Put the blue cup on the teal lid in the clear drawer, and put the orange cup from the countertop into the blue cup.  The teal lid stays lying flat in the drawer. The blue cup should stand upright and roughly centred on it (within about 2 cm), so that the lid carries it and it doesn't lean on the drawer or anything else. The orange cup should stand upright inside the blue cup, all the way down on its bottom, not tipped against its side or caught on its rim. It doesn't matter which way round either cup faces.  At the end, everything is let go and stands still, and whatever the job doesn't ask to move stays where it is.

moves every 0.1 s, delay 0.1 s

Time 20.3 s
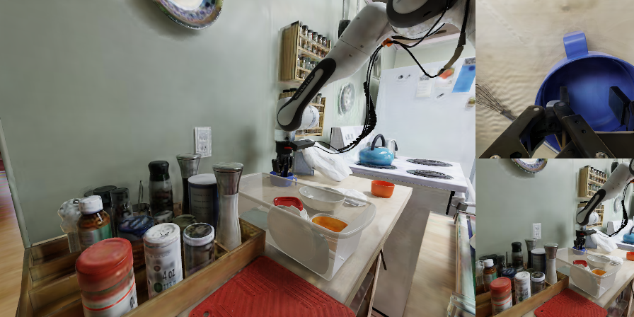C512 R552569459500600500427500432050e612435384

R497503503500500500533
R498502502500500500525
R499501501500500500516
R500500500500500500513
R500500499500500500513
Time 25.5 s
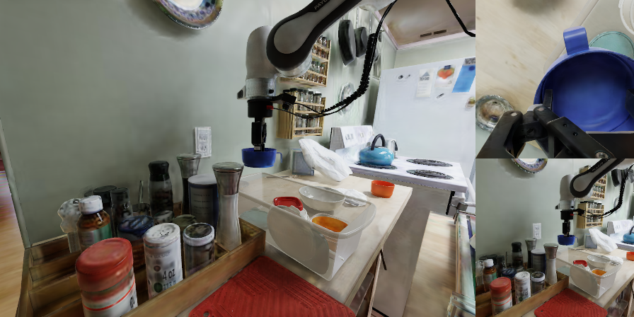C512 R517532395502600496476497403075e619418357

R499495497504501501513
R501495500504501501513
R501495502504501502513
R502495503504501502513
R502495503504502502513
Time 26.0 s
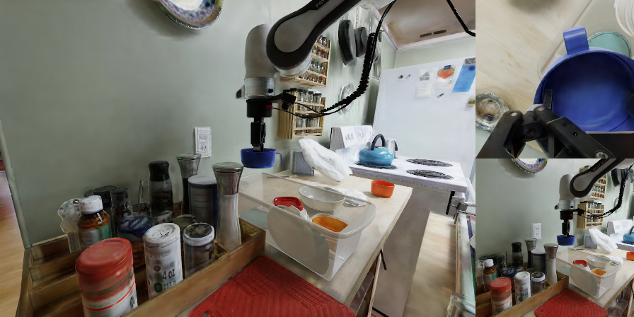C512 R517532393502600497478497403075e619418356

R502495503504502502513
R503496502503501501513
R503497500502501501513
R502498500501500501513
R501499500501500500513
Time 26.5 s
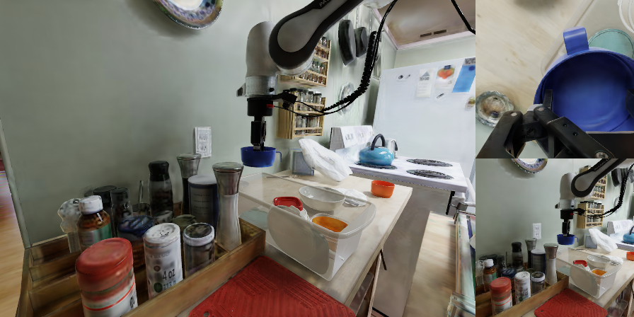C512 R517531393500600499477500403075e620417356

R501500500500500500513
R500501500500500500513
R499501501500500500513
R499501501500500500513
R499500501500500500513
R499500501500500500513
R497503494500499500513
R495506486500498500513
R492512474500495500513
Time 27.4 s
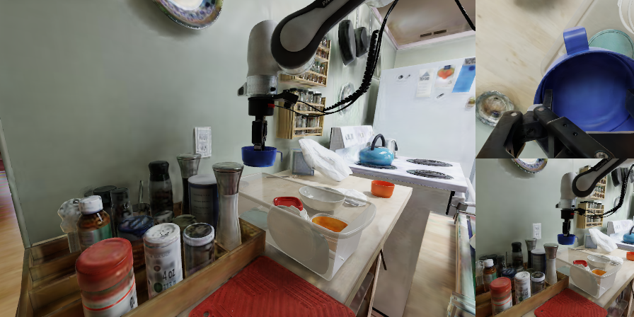C512 R517531393500600500477500403075e621417355

R490517464500493500513
R489519462500493500513
R491530470500493499513
R494539480499492499513
R496540490499493499513
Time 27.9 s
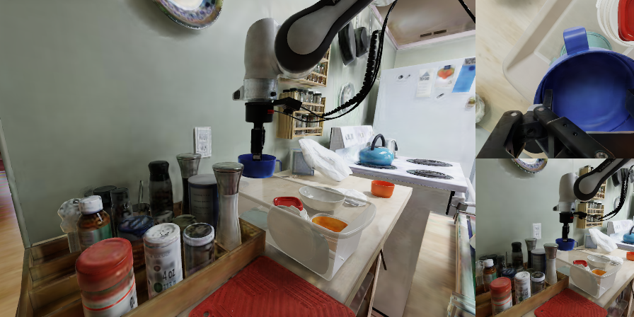C512 R514536380500600501485501401075e619417353

R497545496499495500513
R498547498499496500513
R498537498499496500513
R499535498499497500513
R498531499500498500513
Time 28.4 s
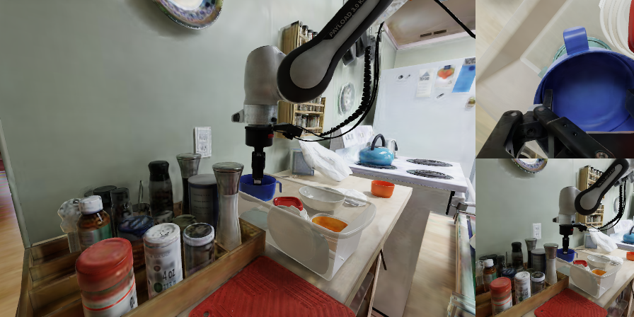C512 R515551378500600500489500401075e613421356

R498528499500498500513
R499526500500499500513
R499523500500500500513
R499520500500500499513
R498515500500500499513
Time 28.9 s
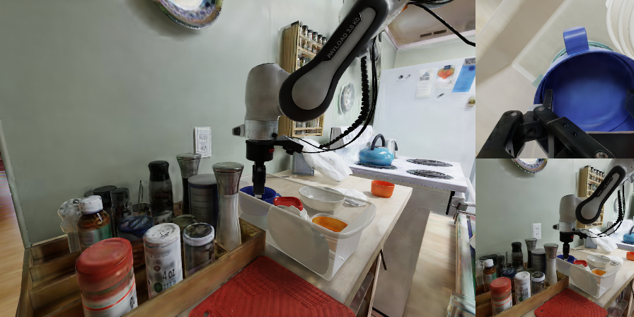C512 R515560377500600500491500400075e609424357

R498513500500500500513
R497512501500500500513
R498513501500500500513
R499514501500500500513
R499513500500501500513
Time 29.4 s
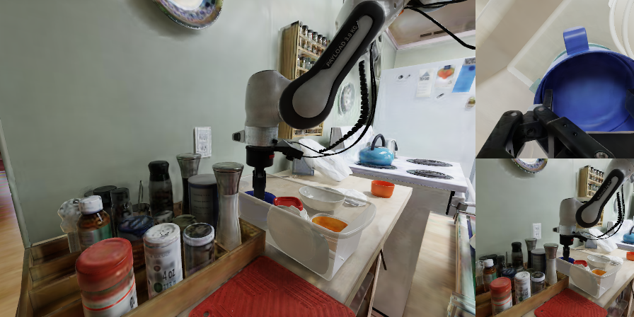C512 R515563377500600500491500400075e607425358

R499510501500501499513
R498507501500500499513
R498505501500500500513
R497505501500500500513
R497505501500500500513
R498504501500500499513
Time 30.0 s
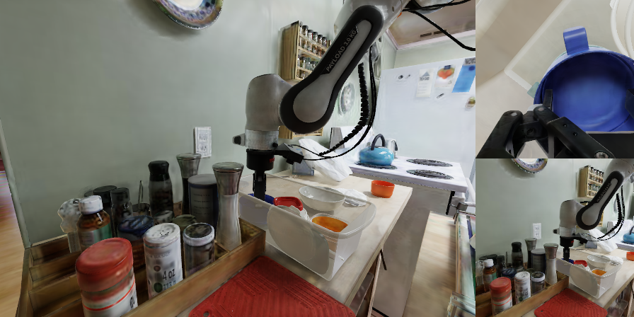C512 R516565377500600500491500400075e606426358

R498503501500500500513
R497501501500500500513
R497500501500500500513
R498500501500500500513
R499500501500500500513
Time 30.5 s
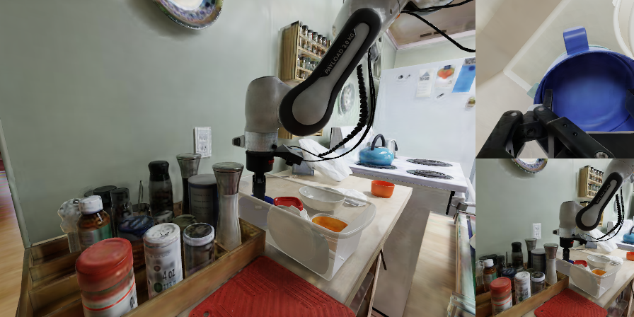C512 R515566377500600500491500400075e605427359

R500500500500500499513
R501500500500500499513
R501500500500500499513
R501499500500500499513
R502499500500500499513
R502499500500500499496
R502500500
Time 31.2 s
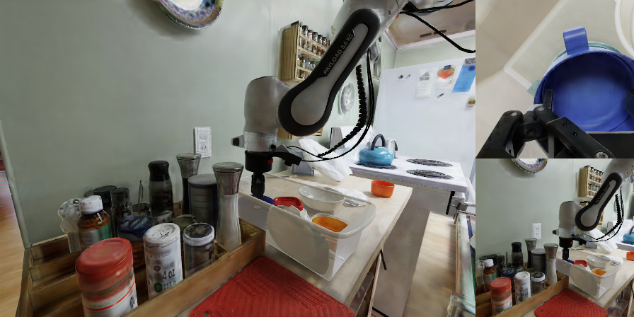C512 R515567377500600500491500400075e605427359

hold
hold
hold
hold
hold
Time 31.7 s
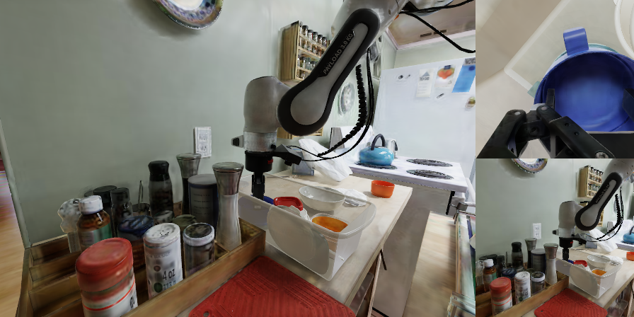C512 R515567377501600500491500400071e605427359

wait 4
R500499500500500500488
R500499500500500500488
R500489500500500500489
R500480500
R501457499
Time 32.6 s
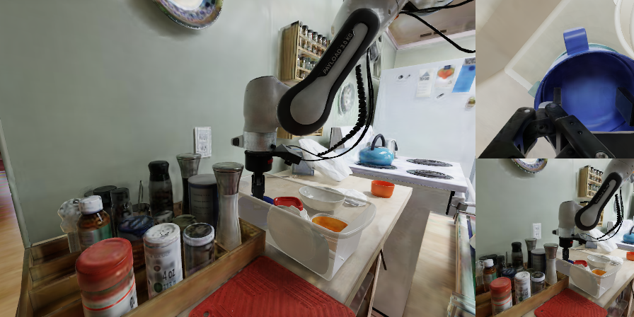C512 R515566377501600500491500400058e606426358

R502436498
R511424500499500501493
R521421501498500501493
R536444506497500501491
R548468509497499501500
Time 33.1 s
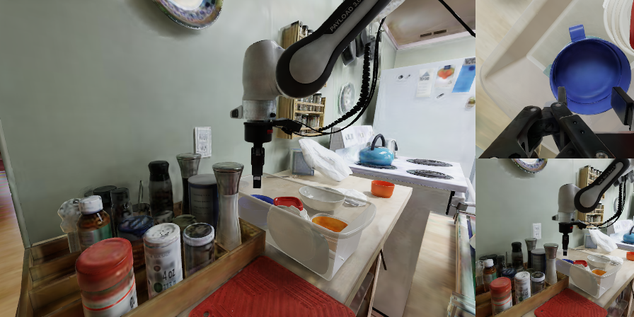C512 R515545380501600503490503401050e615419354

R555489511497499501500
R546499507497498501500
R544502507497498502500
R543502508497498503500
R546502511498498504500
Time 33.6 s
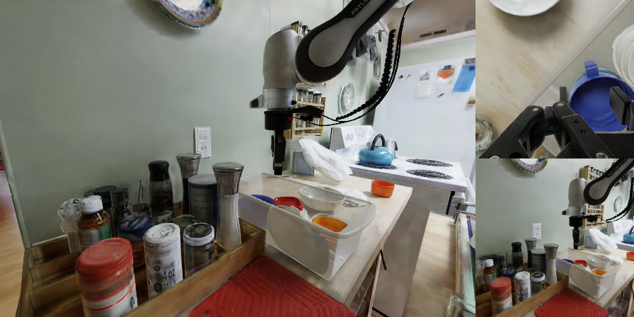C512 R531540385504600502490502401047e627414351

R538500509498499505500
R539499509499499505493
R541499510499498505493
R545500511499498505495
R537500509499498505500
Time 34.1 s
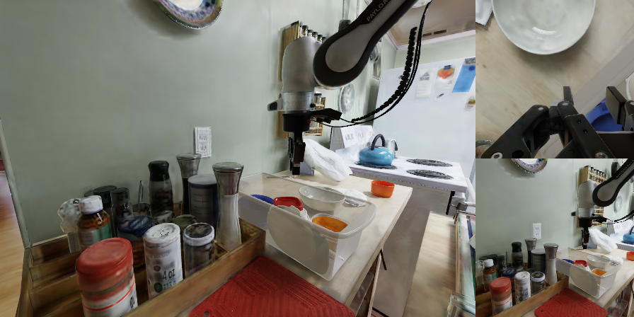C512 R545541390504600501490501401040e634411349

R538500510499499505500
R540500510499499505500
R544501513499499504500
R536500510499499505500
R537500510500498505493
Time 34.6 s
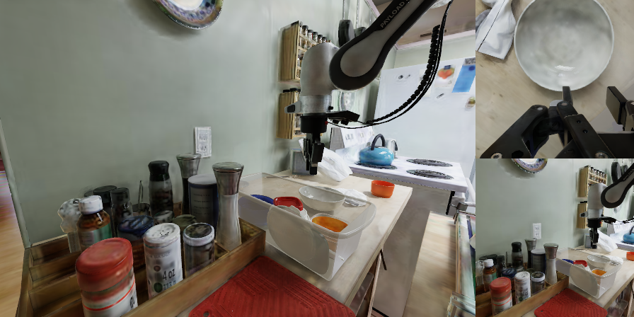C512 R560542396505600500489501401041e642409346

R538500511500498505493
R543501513500498505495
R536500511500499505500
R537500512501499505500
R538500512501498505500
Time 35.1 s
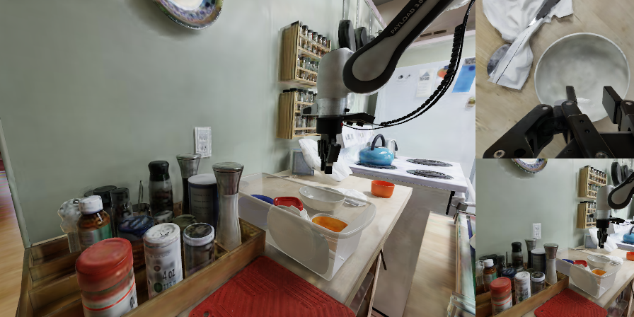C512 R574543401504600499489500401034e649409343

R543500514501498504500
R536500512501498504500
R537500514502498504493
R539500515503497504493
R544501517503497504495
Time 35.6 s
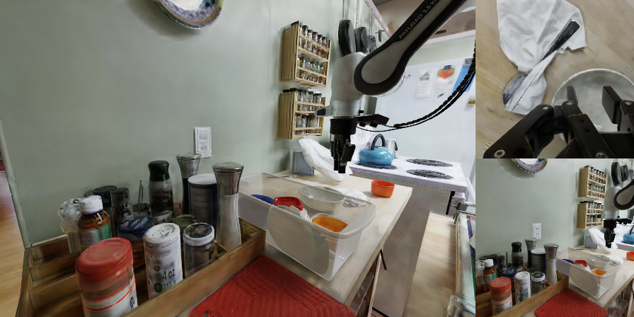C512 R588544406503600497489498401030e655408341

R537500514503498504500
R537500514503498503500
R538500515503497503500
R543501517503497503500
R536501514503498504500
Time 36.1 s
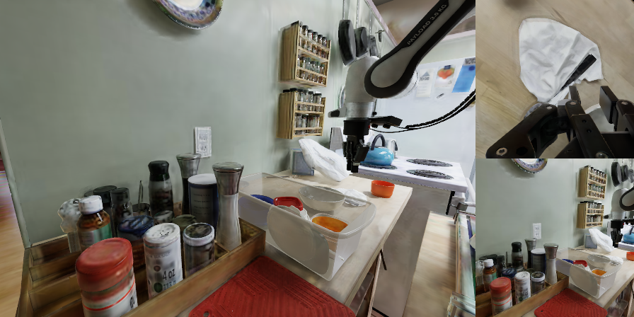C512 R602545411503600497489498401027e660409338

R536501514503498504493
R538501514503497503493
R542502516503497503495
R534501514503497503500
R535501514503498503500
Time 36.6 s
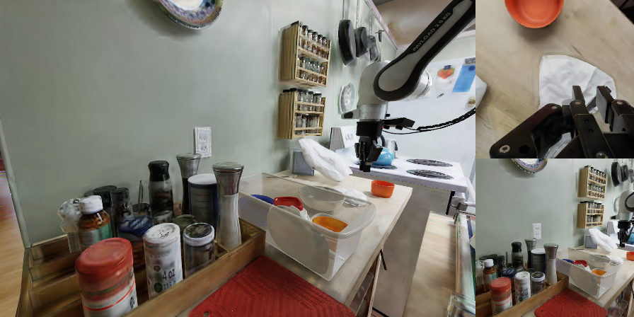C512 R617547417503600497489497401020e663409337

R537501515504498503500
R540502516504498503500
R534501514504497503500
R530501512503497503493
R525501511503497503493
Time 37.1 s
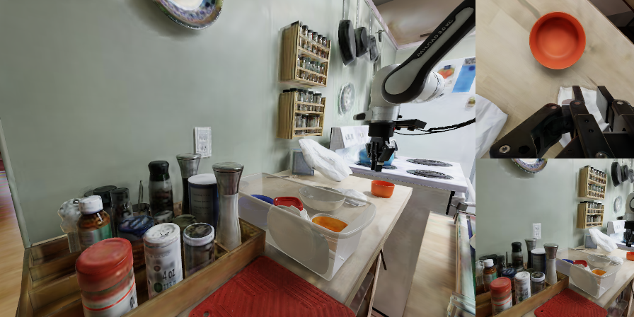C512 R630547422503600497489497401020e665409337

R523501511503498503495
R520501511504498502500
R518501511504498502500
R515500510503497501500
R513501509503497501500
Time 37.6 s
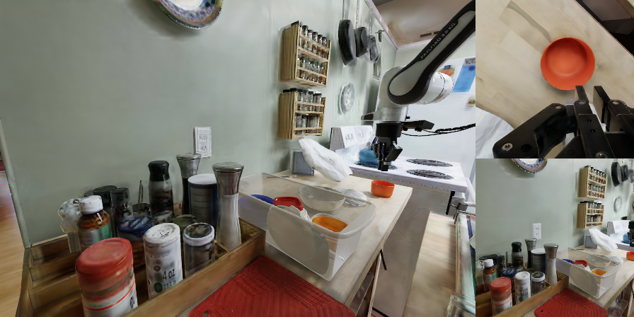C512 R638548424501600497489497401014e666410336

R512501510503497501500
R512501510503498501500
R512501511503498501500
R510501510503498501500
R508501509503498501500
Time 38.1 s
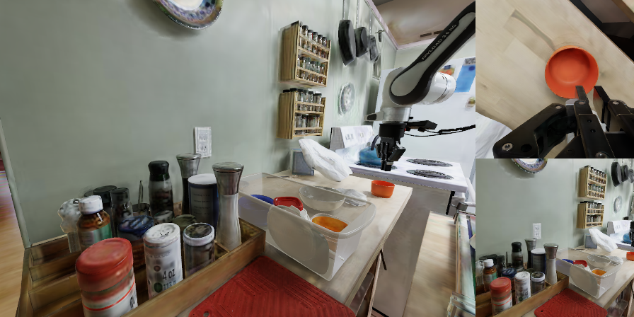C512 R641548425501600497489497401014e666410337

R506500508503498501500
R504500508503498501500
R504500508503498501500
R504500507503498501500
R503501505502498501500
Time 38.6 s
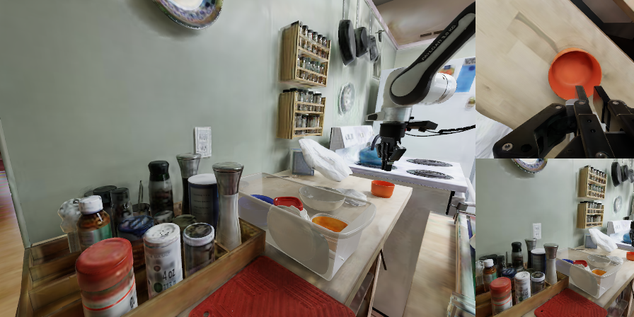C512 R642548426501600498489498401014e666410337

R502501503
hold
hold
R498500499
R498500499
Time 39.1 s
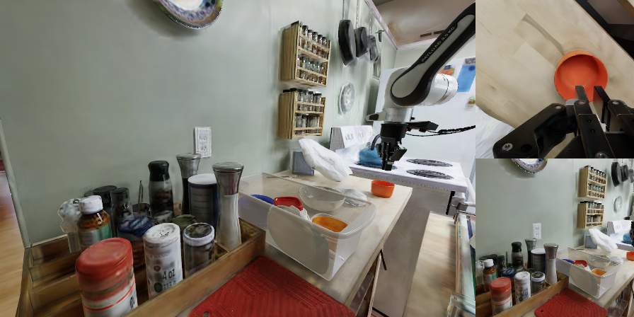C512 R643548428500600500491500400014e666409337

R498500499
R498500499
R498500499
R498500499
R498500499
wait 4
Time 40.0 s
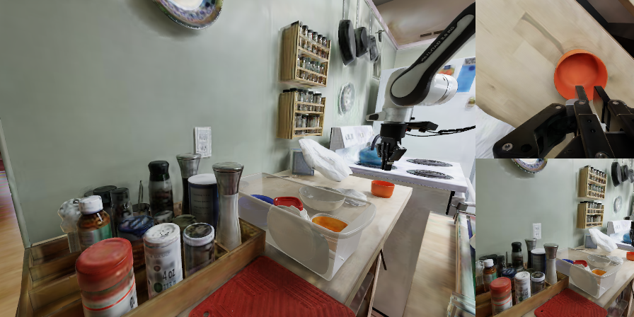C512 R643548428500600500491500400014e665409338

R500509499
R500519500
R500531500
R501538501
R501538501
R502530502
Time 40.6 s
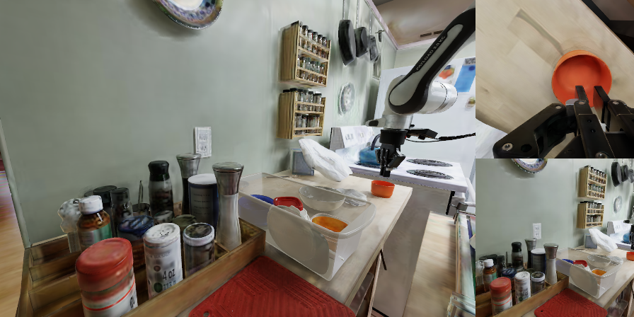C512 R642556427499600500491500400014e662409344

R502525503
R501520503
R501517504
R501514504
R501513504
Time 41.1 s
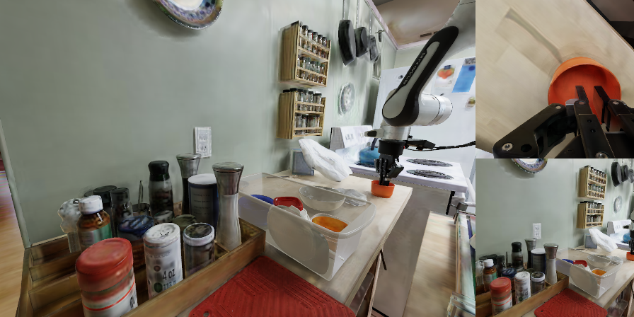C512 R643564427499600500490500400014e656410355

R501511504
R500511505
R500510505
R500508505
R501506505
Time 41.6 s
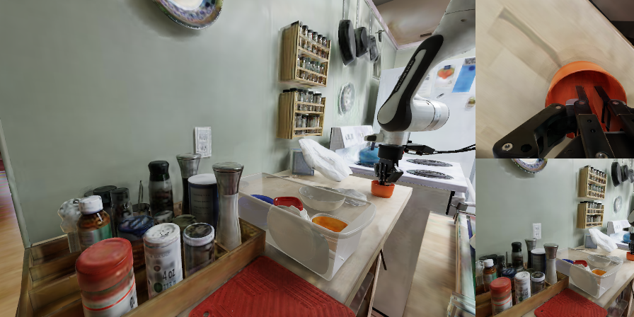C512 R643568426499600499490499400014e652411359

R500503506
R500501506
R499500506501499499540
R499500505501499499540
R498500504501499499540
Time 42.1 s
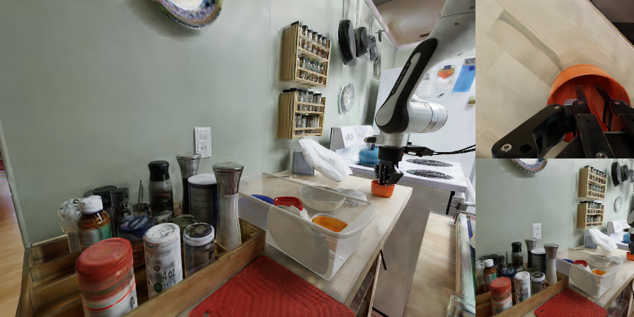C512 R643570426500600499490499400016e650411361

R499500504500500499540
R500500503500500499540
R501500502500500499540
R501500500500501500540
R501500499500501500540
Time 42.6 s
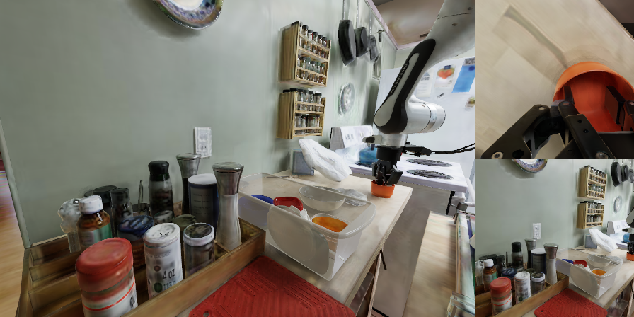C512 R643569428500600500491500400038e649411362

R500500499500501500540
R500500499500500500540
R500500499500500500540
R500500499500500500540
R500500499500500500540
R500500499500500500540
R500500499500500500540
R500500499500500500540
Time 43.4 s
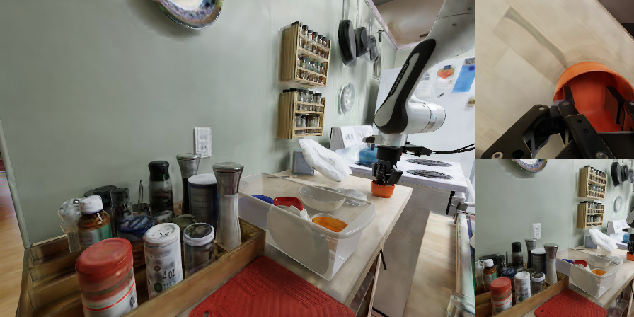C512 R643569428500600500491500400038e650411362

R500490499500500500540
R500480499500500500540
R500456498499501501540
R499434498499501502540
R498416499500501503540
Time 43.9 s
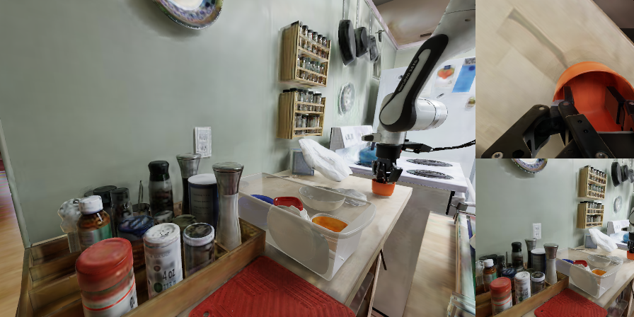C512 R643566428503600499492500400038e654411357

R496407498501501504540
R496429495502501503540
R483437488502501503540
R470444480500500501540
R460458477500500500540
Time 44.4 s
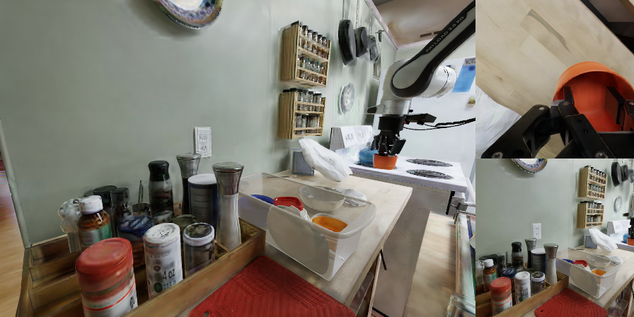C512 R640540428501600500491500400038e670411332

R454470477500500501540
R451481476499500502540
R461490478498500502540
R461494477497500502540
R460496477497501502540
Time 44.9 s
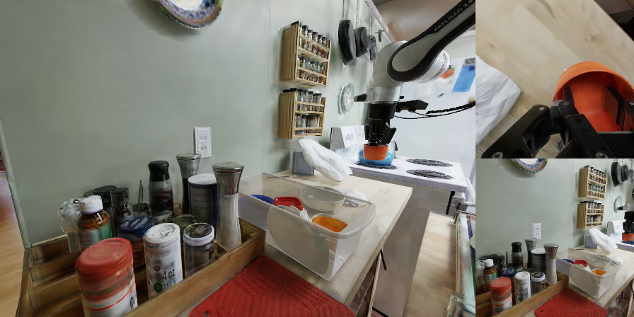C512 R627532423502600502491503400038e673413325

R455496475497501502540
R462497478497500502540
R461498478497500501540
R459498478497501501540
R454498478497501501540
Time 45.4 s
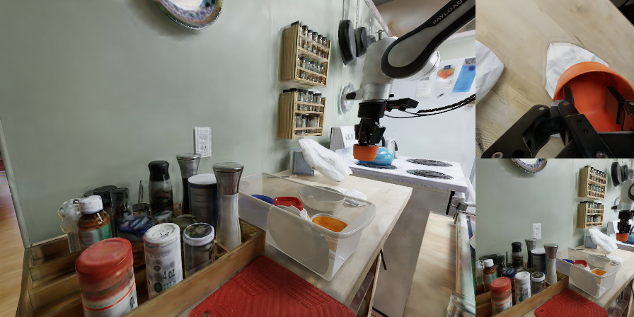C512 R612531416501600502491502400038e673412326

R461498482498500501540
R459498484498500501540
R456498484498501501540
R451498483498501502540
R457499486498500502540
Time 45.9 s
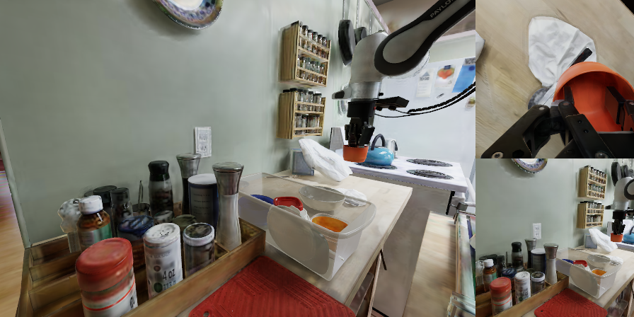C512 R598531409502600502491502400038e670411329

R456499485498500502540
R454499485498501501540
R450499482498501501540
R456499485497500501540
R455500484497500501540
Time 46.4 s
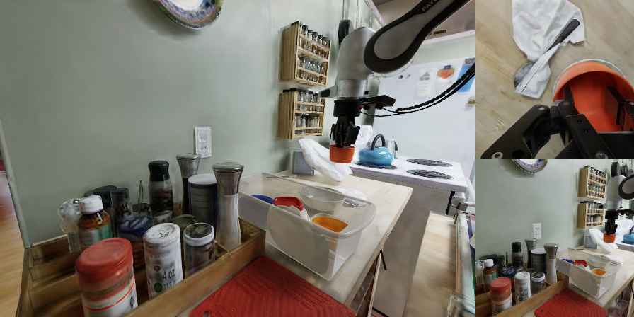C512 R584530404502600502491503400038e664410333

R454500484497501502540
R449500482497501502540
R456500484497500501540
R455500483497500501540
R453501482497500501540
